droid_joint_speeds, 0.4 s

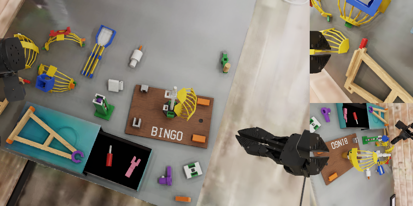R joints -67 -108 87 -144 -67 12 18, 351 -190 180, 44 69 -58, 84 -54 0, 9. L joints -110 34 -155 -50 -36 -30 -14, 650 490 68, 52 22 -83, -22 97 12, 9. Camera 154 42 1013, 33 0 -94, -1 -100 0

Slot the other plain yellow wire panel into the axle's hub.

[0.00, 0.00, 0.00, 0.00, 0.00, 0.00, 0.00, 0.92, 0.07, -0.04, 0.00, 0.10, 0.01, -0.02, 0.05, 0.92]
